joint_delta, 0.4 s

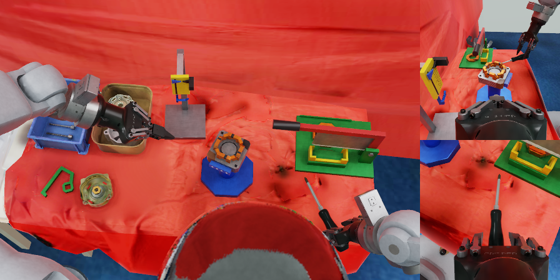R joints 44 26 -128 128 97 -17 26, 326 -232 32, 32 21 -92, 52 -85 -1, 49. L joints 126 30 -53 -95 -73 -17 47, 440 165 191, 7 -82 -57, -100 -9 0, 0. Camera -33 21 1107, 46 5 -89, 12 -99 0

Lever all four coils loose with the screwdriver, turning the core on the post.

R460528516481504524510457
